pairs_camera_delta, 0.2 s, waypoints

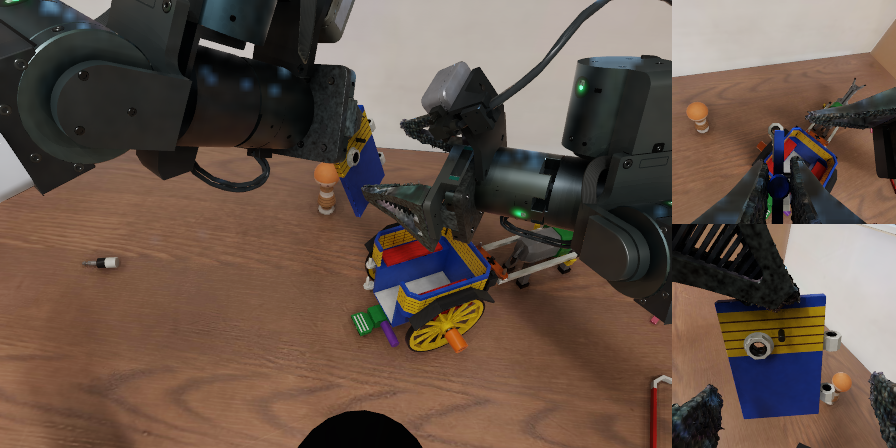R 59 -61 430, -81 -24 54, 49 -77 40, 82. L 6 -95 399, 53 -12 84, 84 22 -50, 11. Camera 567, 3 -70 -71

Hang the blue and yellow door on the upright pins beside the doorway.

R: position x=+30 y=+15 z=+1 rotation rx=-7.6 ry=+2.8 rz=+0.8 grip=-7 | L: rotation rx=+0.5 ry=+0.1 rz=-0.8 grip=-8
